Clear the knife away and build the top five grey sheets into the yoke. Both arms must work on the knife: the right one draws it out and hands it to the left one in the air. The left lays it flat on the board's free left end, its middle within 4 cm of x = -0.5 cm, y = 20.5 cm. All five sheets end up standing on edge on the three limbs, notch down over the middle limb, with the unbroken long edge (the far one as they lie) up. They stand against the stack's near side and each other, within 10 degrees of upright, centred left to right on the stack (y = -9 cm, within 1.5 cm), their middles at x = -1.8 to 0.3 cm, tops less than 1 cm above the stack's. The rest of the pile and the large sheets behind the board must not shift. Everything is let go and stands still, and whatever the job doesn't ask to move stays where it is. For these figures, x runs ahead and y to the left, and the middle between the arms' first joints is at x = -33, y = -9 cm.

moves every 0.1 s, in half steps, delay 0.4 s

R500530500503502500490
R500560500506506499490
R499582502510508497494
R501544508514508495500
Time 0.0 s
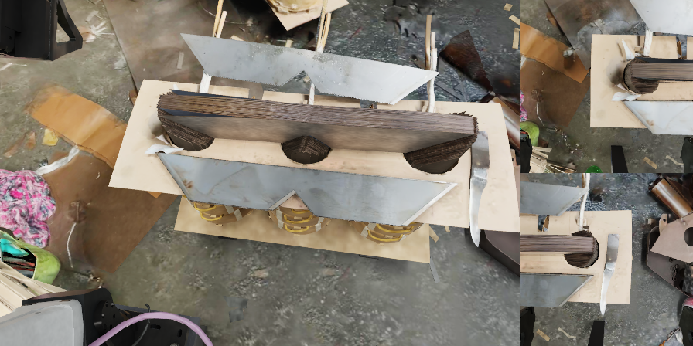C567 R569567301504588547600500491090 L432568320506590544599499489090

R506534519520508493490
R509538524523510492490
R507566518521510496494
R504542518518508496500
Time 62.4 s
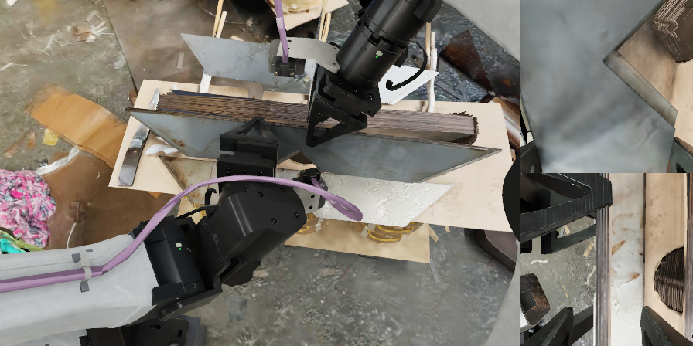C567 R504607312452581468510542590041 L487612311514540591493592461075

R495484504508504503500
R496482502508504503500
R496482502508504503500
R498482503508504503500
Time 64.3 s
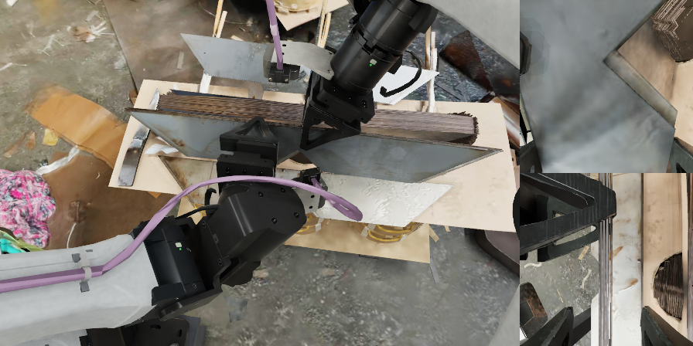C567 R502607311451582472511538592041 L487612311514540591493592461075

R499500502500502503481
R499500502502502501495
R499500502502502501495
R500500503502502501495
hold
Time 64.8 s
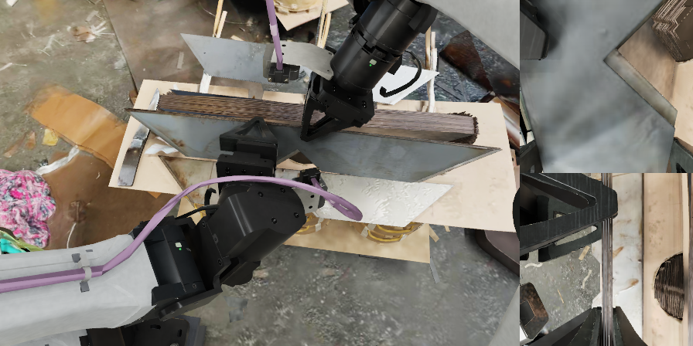C567 R502607311451582471511538592006 L487612311514540591493592461075

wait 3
L502500501500500500516
L502500501500500500516
L502500501500500500515
R497494500 L500508497496504505500
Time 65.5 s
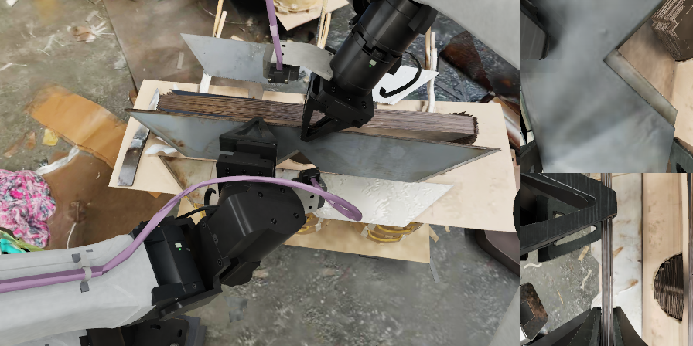C567 R502608311451582472511538592006 L487612311514540591493592461075

R497494500 L502508497497504508500
R497494500 L502508497497504508500
R499494502 L501510496497504508500
R499494502 L501510496497504508500
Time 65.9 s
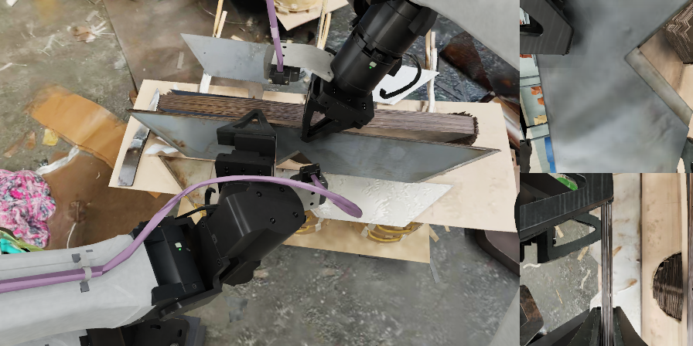C567 R502608311451583472511538592006 L487611312514538591496592462090

R497494500 L498512476497504508500
R497494500 L495516454497504508500
R497496500 L488522439497504508500
R499496502 L477532433494504511500
R497490500506498502494 L451578449488500529460
R499486502512498501494 L431614459484500545460
R497484500510498503494 L429618472483502552474
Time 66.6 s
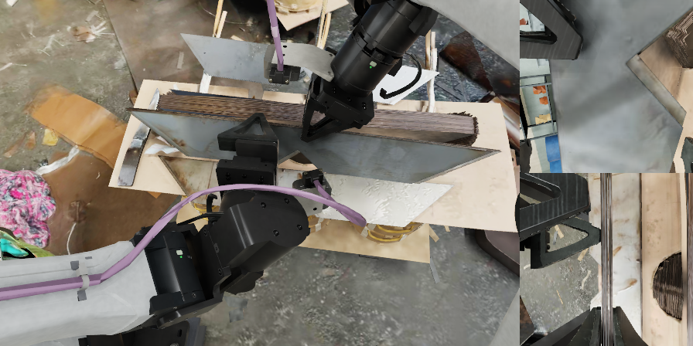C567 R503608312451583473512537592006 L489608309517534592502594465090

R496476502515498504494 L435612477483504552460
R495466504518498506494 L443604480484506548460
R492462504521498506494 L446604479484506548471
R492462504518498506494 L446600479484508548491
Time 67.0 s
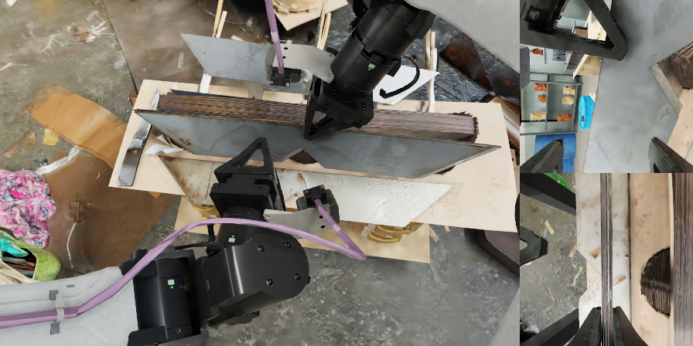C567 R503610313453585475513534593006 L490605303520528594515594468051

R492464507522498504494 L454588481485508546500
R494466511526498502494 L459578482485508546500
R496466515532496501494 L460574483485508546500
R494462521536496502494 L460574483486508549500
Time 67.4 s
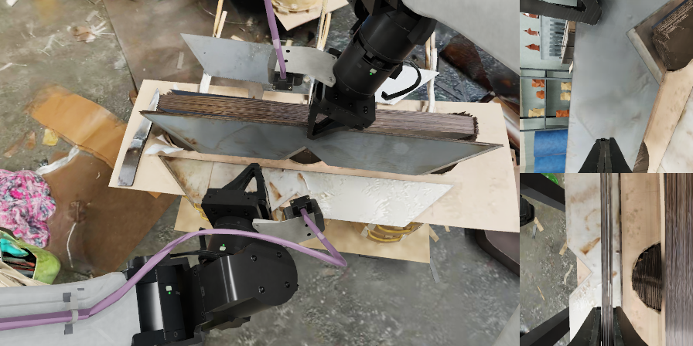C567 R505611314455587481514528595007 L486612302518530594514594467000

R495462526538496503494 L459574482485508551500
R494462531540496503494 L458576483485508551500
R492464527532496504494 L458576483485510551500
R489466524526496505494 L458576483483510552500
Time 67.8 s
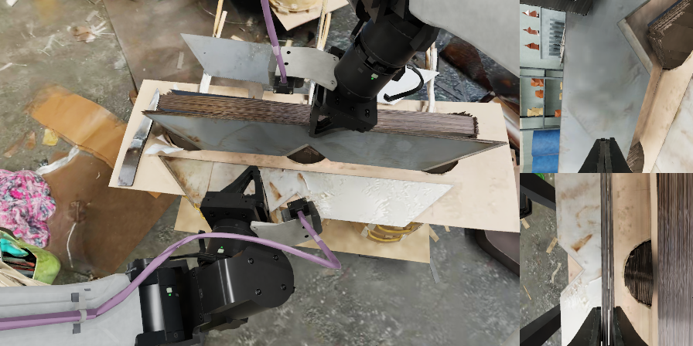C567 R505611314457589487514521597007 L485613302518530594515593468000

R486466522521496506494 L458578483485510554500
R486466519518496506494 L458578483485510554500
R486466515515496506494 L458578483485510554500
R486466515515496506494 L456578482484510555500
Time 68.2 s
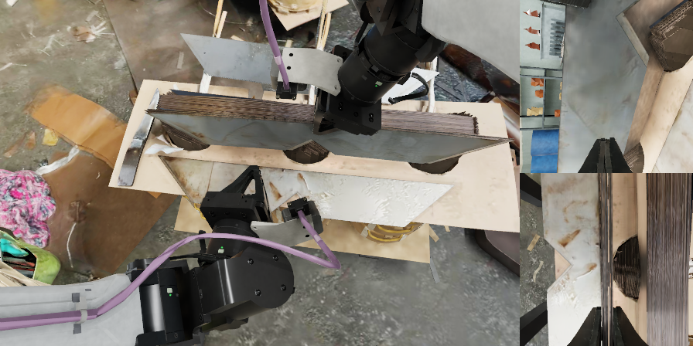C567 R507610315460592497514510599007 L485613302518529594517593468000

R488464516515496506494 L456580482484510555500
R488466516515496506494 L456580482484510555500
R486464515514496508494 L456580482484510555500
R486464515514496508494 L456580482484510555500
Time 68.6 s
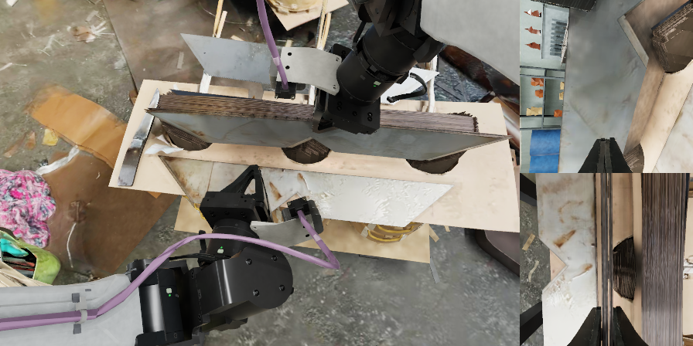C567 R506610316460592498513508599007 L486612302519528594518593468000

R486464515514496508494 L456580482484510555500
R486464515514496508494 L460574483485508554500
R486464515514496508494 L468558486487508545500
R486466515514496508494 L474542491488506536500
R486468515514498508494 L477534490490504530500
R488474516512498507494 L476532492492502527500
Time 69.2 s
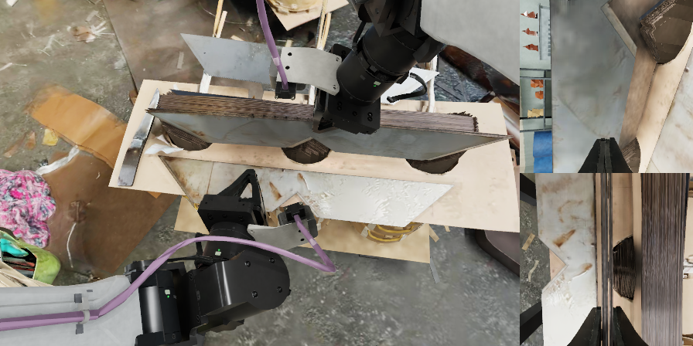C567 R507610316461592498514508599007 L484615301518530594513594467000

R489482514508498506494 L478530493494502525500
R490488513506498505494 L478528493494502525500
R490488513506498505494 L478528493494502525500
R490488513506498505494 L478528493492502524500
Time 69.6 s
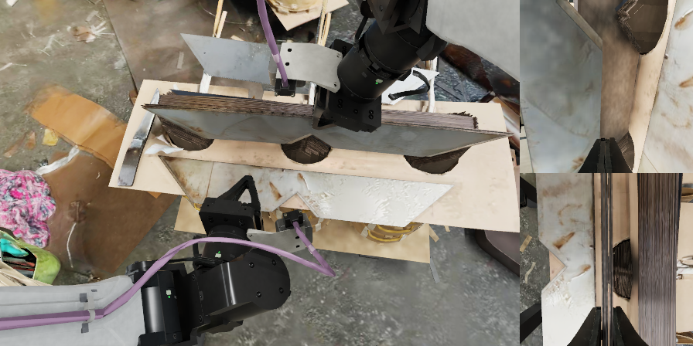C567 R506608316460592501513505599007 L483619300518535592504593464000

R490488513506498505494 L478528493492502524500
R490488513506498505494 L478528493492502524500
R492488511506498505494 L478528493493502522500
R493490510505498504494 L478526493493502522500
R494494505 L478526493493500522500
R493496502 L479524494493500522500
R494498501 L479522494494500521500
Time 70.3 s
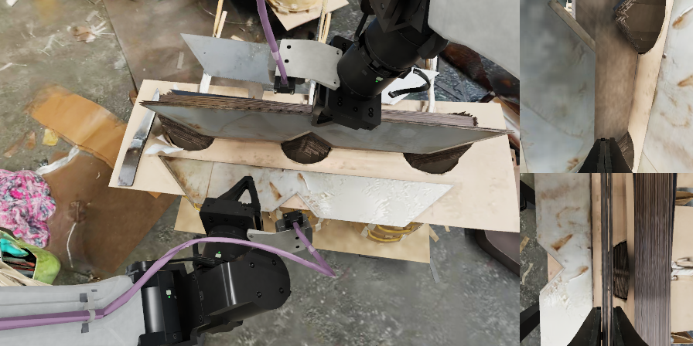C567 R506607317459591502513503599007 L483619300518535592503593464000

R494498501 L481520496496500519500
R497498500 L484520495496500519500
R497498500 L484520495496500519500
L484518495496500519500
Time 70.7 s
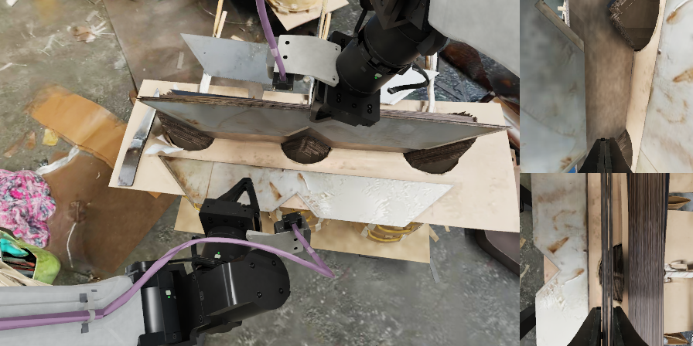C567 R505606318459591504513502599007 L482620300517536592501593463000

R496498502 L484518495496500519500
L484520495496500519500
L484518495494500518500
L484518495495500516500
L484518495495500516500
L484518495495500516500
L484518495495500516500
L484518495495500516500
L484518495495500516500
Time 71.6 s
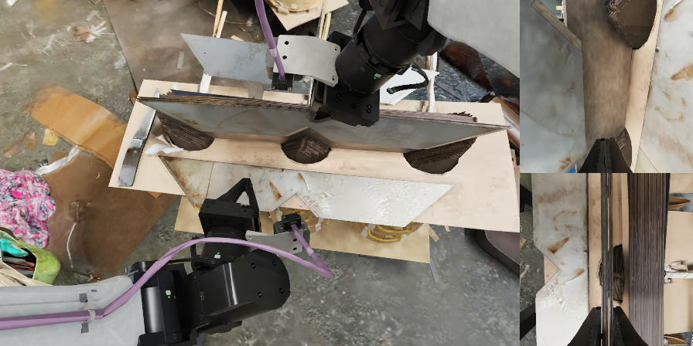C567 R505606318459591504512502599007 L482620300517536592500593463000

L484518495495500516500
L485516496495500516500
L488514496498500513500
L491510498497500510500
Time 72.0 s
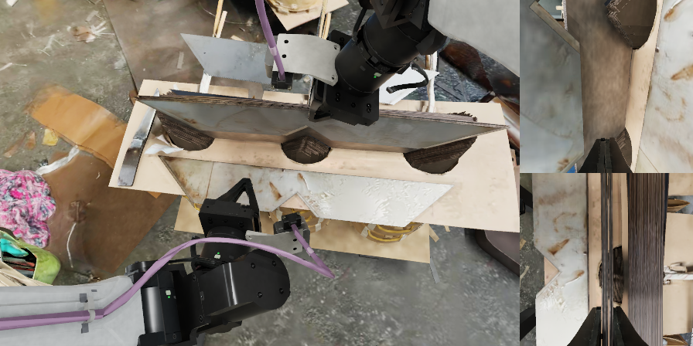C567 R505606318458591504512502599007 L482620300517536592500593463000

L494508498498500506500
L494508498498500506500
R502522501 L498514509494500508500
R500544503 L506522519491500508500
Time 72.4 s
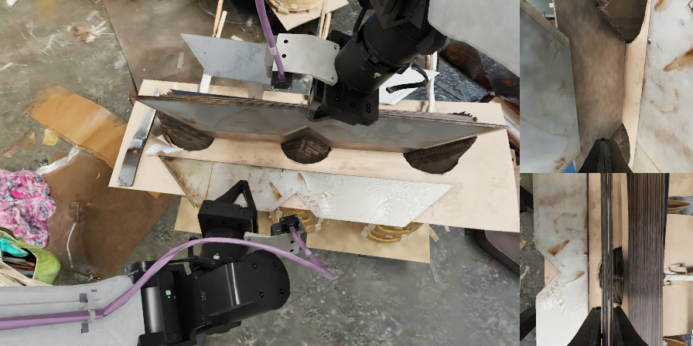C567 R505606318458591504512502599007 L481621300515538591497593462000

R502566504 L512528527488502509500
R504584498 L522524531489502504500
R506588495494500498494 L530518533490504500500
R505586496494502498494 L533516532490504500500
R504580498494502498494 L532518534490504500500
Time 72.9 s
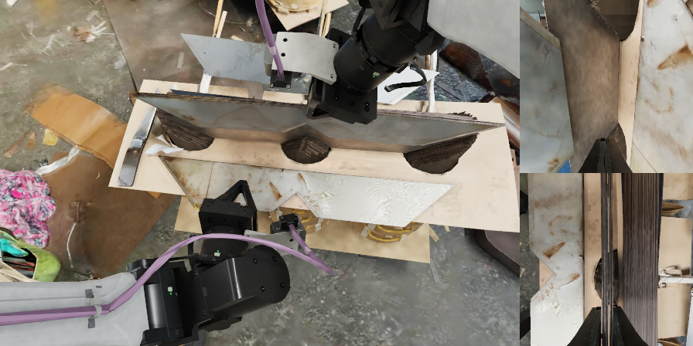C567 R504607319457590506512499599007 L480624301514541590494591460000

R504574498 L530520533489506502500
R505558496494502498494 L527522530489506502500
R506546495494502498494 L525520526490506503500
R507536490493502500494 L522516521492504501500
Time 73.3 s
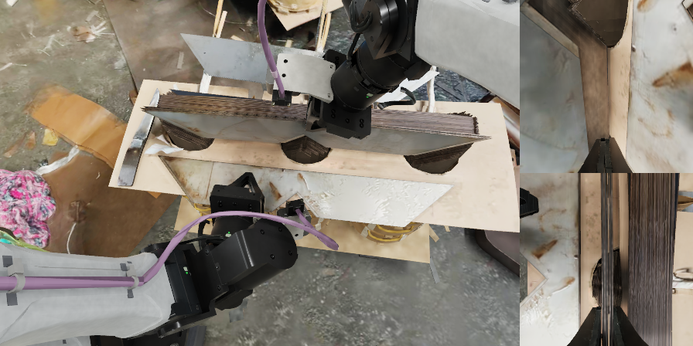C567 R504615319457590506512499599007 L482627305512545588493589455000

R508534489491502498494 L516512515493504502500
R508536486490502497494 L512510514493502502500
R509536484490502497494 L510514513495502504500
R509536484490502497494 L511516516494502505500
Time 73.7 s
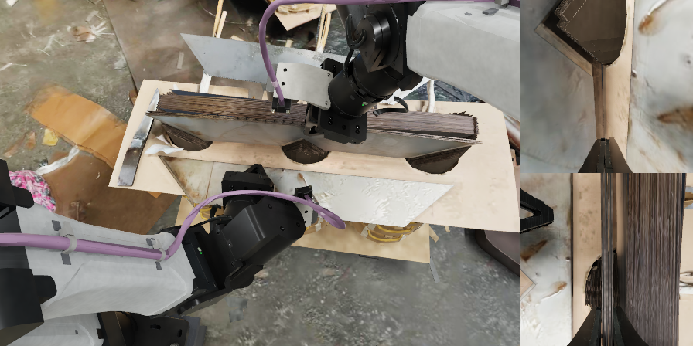C567 R504620320457590507512498599007 L486630310513550586493587451000

R509536484490502497494 L508518516494502505500
R509536484490502497494 L508514516495502504500
R509536484490502497494 L506510512495502504500
R509532484490502497494 L505508506
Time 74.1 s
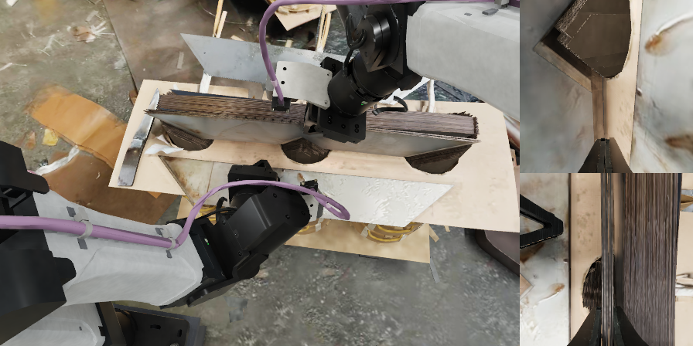C567 R504619320456590507512498599007 L488631312514552585494586449000

R507526488492500497494 L504506505
R504520491494500498494 L502506504
R502516491 L500506503
R502516491494500498494 L500506503
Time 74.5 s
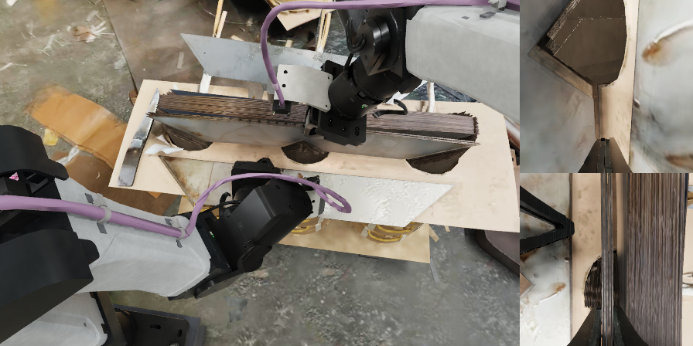C567 R504621320456590507512498599007 L489633314513554583493584447000

R502516491494500498494 L499508504
R502516491494500498494 L499508504
R502516491 L500506503
R502516491 L499506504
R502516491 L499506504
R502514491 L499506504
R502514491 L499506504
R502514491 L499506504
R499512492 L499508502
R499512492 L498508499
R499512492 L497508498
R499512492 L497506498
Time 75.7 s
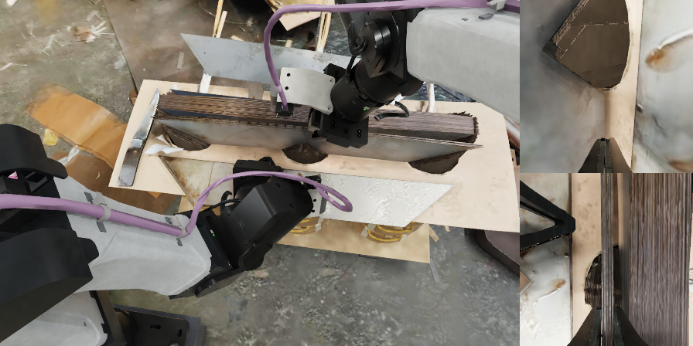C567 R505622319457590506512500599007 L489633314514554583493584447000

R499512492 L497504498
R499512492 L498504499
R500512493 L497504498
R500512493 L498504499
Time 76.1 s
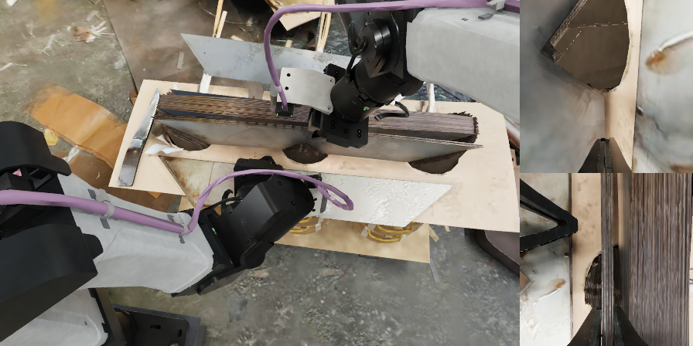C567 R505622319457590506512500599007 L489633314514554583492584446000

R500510493 L498504499
R500512493 L498504499
R500510493 L498504499
R500510493 L497504498
R500510493 L498504499
R500510493 L498504499
R500512493496500499514 L498504506
R500510493496500499505 L500504513
R502510491 L501504518
R513502500500502493500 L507502520
R524478498502504491500 L509498514
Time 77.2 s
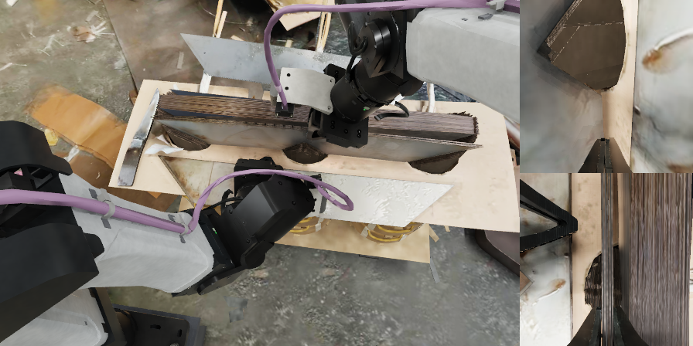C567 R505622319457590506512500599007 L489634314513555583491584446000

R532456497501504488500 L508494509
R531458496501504488500 L508492506
R534442498503504490500 L506494505
R535434496504502491500 L505494504
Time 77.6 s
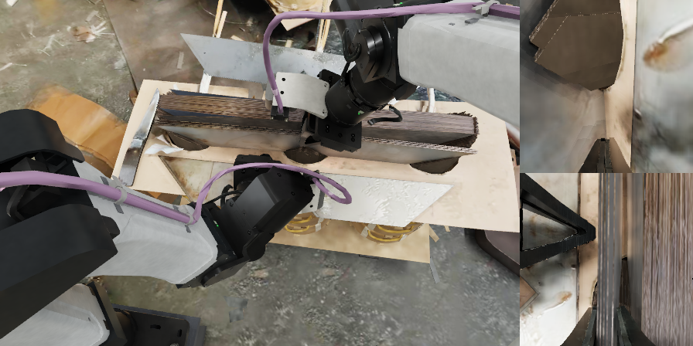C567 R503624318453588503511503599012 L489635317512556582490583445000

R536430499507502490500 L505494504
R536432502507504490500 L507494508
R536440502508504489500 L506494512
R536452502508504489500 L506494515
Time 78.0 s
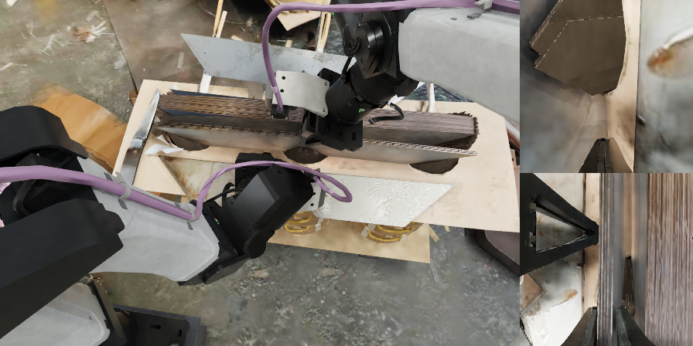C567 R503623318453588501510505599012 L489635317512556582489583445000

R534460501508504489500 L507494518
R534464501508504489500 L507492518
R533466502508504489500 L510490520505500494500
R533466502508504489500 L511490518505500494500
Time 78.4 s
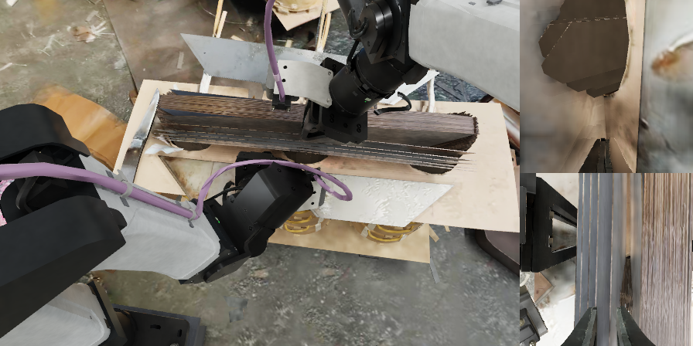C567 R503617317453588500510505599012 L489635318512556582490583445000

R533466502508504489500 L512488521505500494500
R533466502508506489500 L513486522505500494500
R533466502508506489500 L514484525508500493500
R529470504507504490500 L512482521508500493500
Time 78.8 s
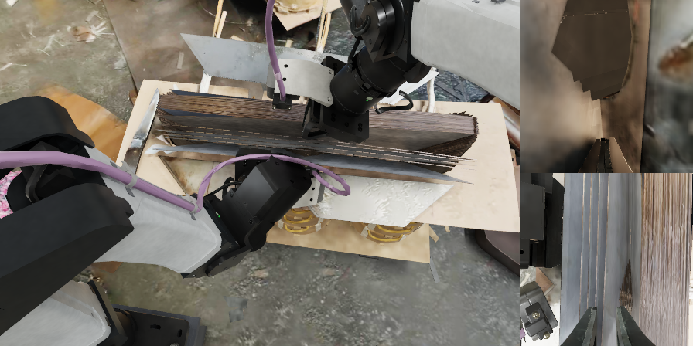C567 R503617317453588500509505599012 L489636319512558581489582444000

R525480504506504489500 L511480518509498492500
R525486504504504488500 L510480517509498492500
R524486505504504488500 L510478517509498492500
R524486505504504488500 L510478517509498492500
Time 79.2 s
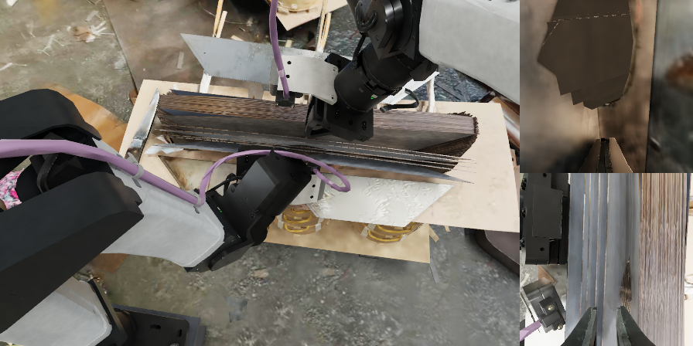C567 R504615317452588502510504599012 L489637321512559580488581443000

R524486505506504489500 L510478517509496492500
R524488505506504489500 L508480516509496492500
R524488505506504489500 L508480516509496492500
R525488504504504488500 L508480516509496492500
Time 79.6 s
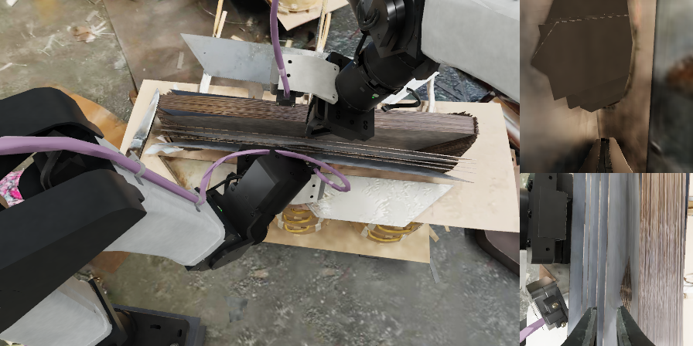C567 R504614317452588501510504599012 L489637321512559580487581443000

R525488504504504488500 L508478516509496492500
R525488504504504488500 L508478516509496492500
R525488504504504488500 L509480514509496492500
R525488504504504488500 L509480514509496492500
R525488504504504488500 L509480514509496492500
R524488505504504488500 L508480516509496492500
R524488505506504489500 L508480516509496492500
R522488507506504489500 L508480513507496490500
R521488506504502491500 L506480512506496492500
R519488504504502491500 L506482512508496493500
R519488504506502492500 L506482512508496493500
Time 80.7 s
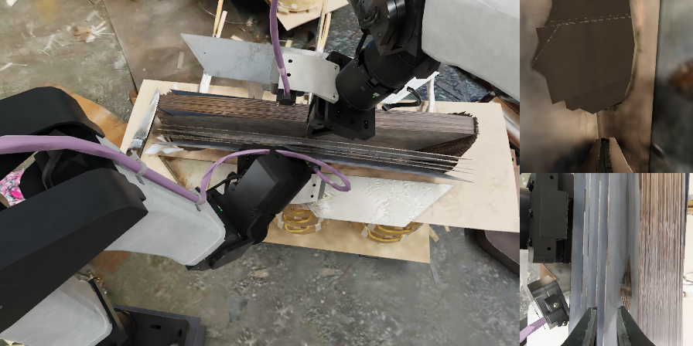C567 R505614317453588501510504599012 L490637321512558580487581443000

R519490504504504491500 L506482512506496492500
R519490504504504491500 L506482512508496493500
R519490504504504491500 L506482512508496493500
R519490504504502491500 L506482512506496492500
